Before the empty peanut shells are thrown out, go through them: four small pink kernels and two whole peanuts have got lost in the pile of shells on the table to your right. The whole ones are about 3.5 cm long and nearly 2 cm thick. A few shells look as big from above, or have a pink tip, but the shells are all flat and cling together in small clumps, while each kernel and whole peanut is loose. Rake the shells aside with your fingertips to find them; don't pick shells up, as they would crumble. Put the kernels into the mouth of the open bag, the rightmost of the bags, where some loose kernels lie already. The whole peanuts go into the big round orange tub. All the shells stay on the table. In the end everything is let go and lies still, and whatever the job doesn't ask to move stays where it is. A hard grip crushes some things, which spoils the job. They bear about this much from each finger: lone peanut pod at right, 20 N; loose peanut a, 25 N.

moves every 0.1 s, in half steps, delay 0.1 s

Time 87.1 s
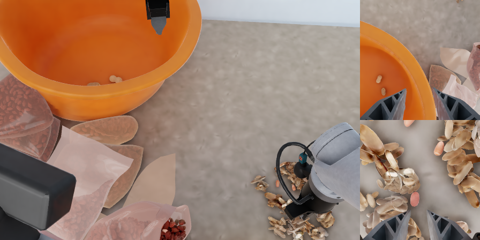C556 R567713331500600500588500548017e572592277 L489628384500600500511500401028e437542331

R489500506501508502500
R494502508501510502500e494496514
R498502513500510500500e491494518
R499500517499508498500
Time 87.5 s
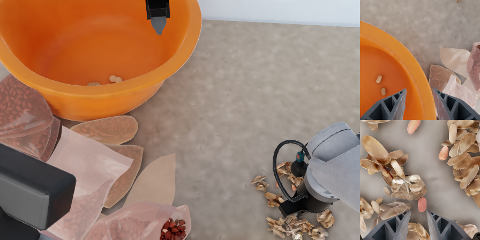C556 R565713331499600500591501542017e572592277 L489628384500600500511500401028e437542331

R499498511501506497494
R499500504502502499494
R497500499501500502492
R500500500500500500493
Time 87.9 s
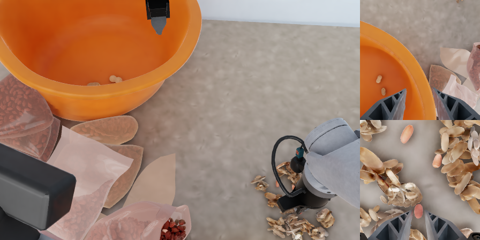C556 R565713333500600500592500540010e571592279 L489628384500600500511500401028e437542331

R501500502500500500495
R500500500500500500495
R500500500500500500495
R500502500500500500495
R500490500500500500504
R500476500
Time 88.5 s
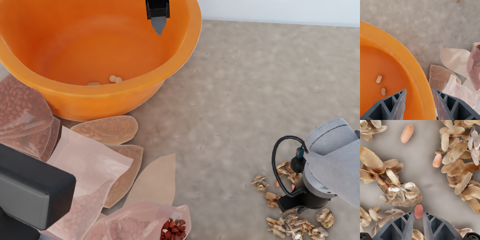C556 R565713333500600500592500539007e571592279 L489628384500600500511500401028e437542331

R500468500
R503476501e497474503
R502478499e495472506
R501472502
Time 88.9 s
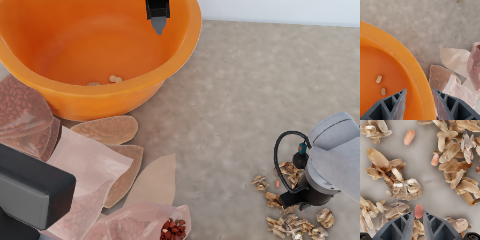C556 R565708333500600500592500539008e572588278 L489628384500600500511500401028e437542331

R499468503
R500480500
R501494497
Re495492506
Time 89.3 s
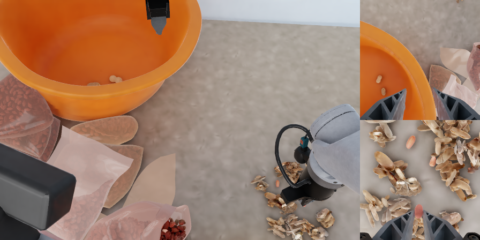C556 R565703334500600500592500540008e572585277 L489628384500600500511500401028e437542331

Re495492506
hold
hold
hold
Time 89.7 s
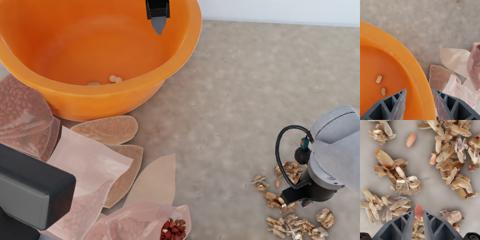C556 R565704333500600500592500539008e571584278 L489628384500600500511500401028e437542331

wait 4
R483502499501498504500e500500500
R436506497504490513500e503502495
R377506489510480524500e506506492
R329500477513474534500e507508487
R301486462515470539500e508508485
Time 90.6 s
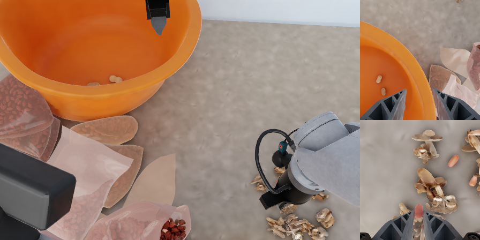C556 R548704332488599505587508548008e572584277 L489628384500600500511500401028e437542331

R297470455515472541500e508510485
R312456451515476539500e508510485
R351454455510482532500e507508487
R408466468507488521500e504504492
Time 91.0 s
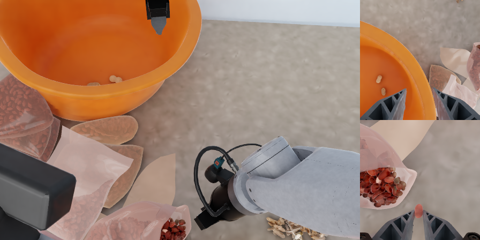C556 R509698324461591510572524565008e573586275 L489628384500600500511500401028e437542331

R465486488503496510500e503502495
R493498498
hold
hold
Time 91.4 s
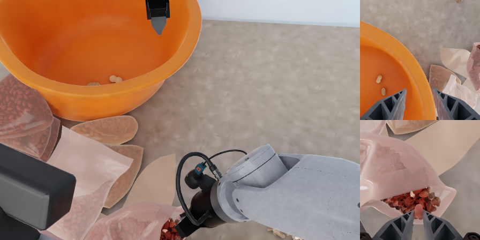C556 R501695321454588511568527568008e573587274 L489628384500600500511500401028e437542331

hold
R497510503
R491520505
R486526502
R484526501
R485526500
